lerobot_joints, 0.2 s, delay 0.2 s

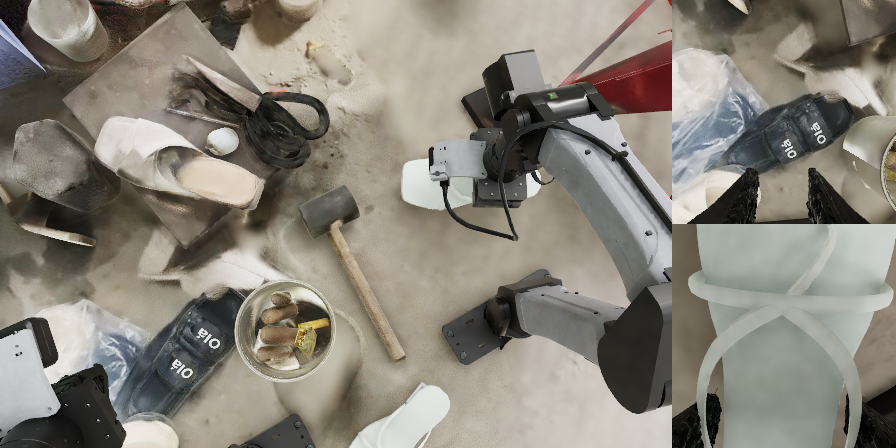R joints -17 79 51 -63 0 -78, 202 -294 77, -1 1 -100, 86 -51 -2, 65. L joints 12 65 90 -91 8 16, 203 251 299, 42 -5 -91, -11 -99 1, 27. Camera 147 -1 782, 15 -9 -99, -49 -87 0
{"right_j1.pos": -17.5, "right_j2.pos": 79.4, "right_j3.pos": 51.3, "right_j4.pos": -62.6, "right_j5.pos": 0.0, "right_j6.pos": -77.7, "right_grip.pos": 69, "left_j1.pos": 11.8, "left_j2.pos": 64.9, "left_j3.pos": 89.9, "left_j4.pos": -90.9, "left_j5.pos": 8.2, "left_j6.pos": 16.0, "left_grip.pos": 29}

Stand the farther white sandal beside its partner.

{"right_j1.pos": -1.7, "right_j2.pos": 71.2, "right_j3.pos": 67.5, "right_j4.pos": -84.7, "right_j5.pos": -5.1, "right_j6.pos": -68.0, "right_grip.pos": 26, "left_j1.pos": 11.8, "left_j2.pos": 64.9, "left_j3.pos": 89.9, "left_j4.pos": -90.9, "left_j5.pos": 8.2, "left_j6.pos": 15.9, "left_grip.pos": 30}
